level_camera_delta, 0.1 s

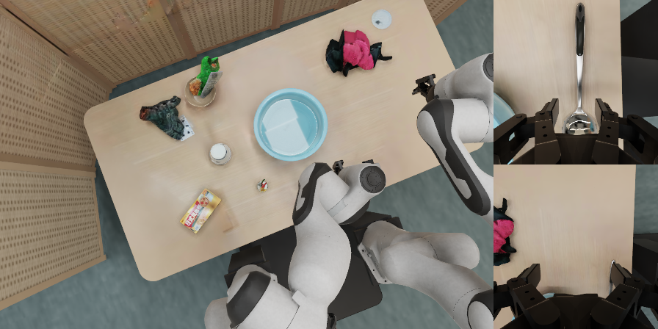R 498 1007 239, 1 100 0, 31 0 -95, 85. L 302 1201 31, -1 100 1, 26 1 -96, 45. Camera 1329, -1 100 7, 100 1 0

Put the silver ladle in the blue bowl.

R500500499 L527518504499499499501
